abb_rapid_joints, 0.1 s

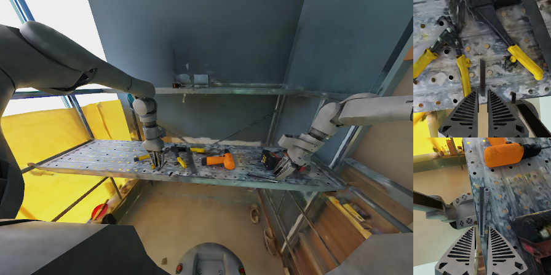R joints 60 -76 -155 -107 41 -29 61, 227 -318 45, 9 33 -94, 97 -26 0, 30. L joints -40 29 151 -66 -137 71 0, 300 314 32, 0 0 -100, -20 -98 0, 22. Base. Camera -228 26 460, 91 2 -42, 3 -100 0
T_ROB_R: MoveAbsJ [59.9,-76.1,-154.6,-106.6,40.5,-28.5,60.8], vmax, fine, tool0;
T_ROB_R: g_MoveTo 29.7;
T_ROB_L: MoveAbsJ [-39.8,29.2,150.9,-65.6,-137.3,70.6,0.4], vmax, fine, tool0;
T_ROB_L: g_MoveTo 22.1;
Set_base [0.0,0.0,0.0];

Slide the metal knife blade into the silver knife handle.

T_ROB_R: g_MoveTo 29.3;
T_ROB_L: MoveAbsJ [-39.6,28.5,153.0,-65.9,-137.7,69.2,-1.0], vmax, fine, tool0;
T_ROB_L: g_MoveTo 23.0;
Set_base [-0.1,0.1,0.0];
